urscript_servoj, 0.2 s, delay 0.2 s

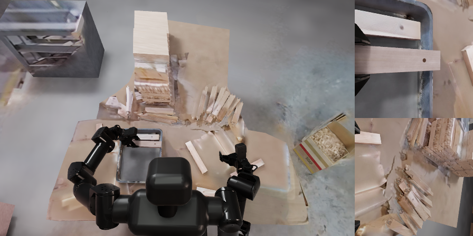R joints 26 -8 -25 -153 11 68 52, 361 -320 260, 79 25 -56, 30 -96 -1, 107. L joints -29 45 -46 -72 3 3 -69, 458 235 71, -1 -59 -81, -100 1 1, 42. Camera -89 -27 1428, 48 0 -88, 2 -100 1
servoj([0.4489, -0.1393, -0.4386, -2.6701, 0.1922, 1.1928, 0.9000]) # right
rq_move(0) # right
servoj([-0.5134, 0.7871, -0.7956, -1.2502, 0.0513, 0.0500, -1.1969]) # left
rq_move(156) # left

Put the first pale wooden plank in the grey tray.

servoj([-0.5233, 0.7902, -0.7898, -1.2063, 0.0538, 0.0103, -1.2092]) # left
rq_move(192) # left
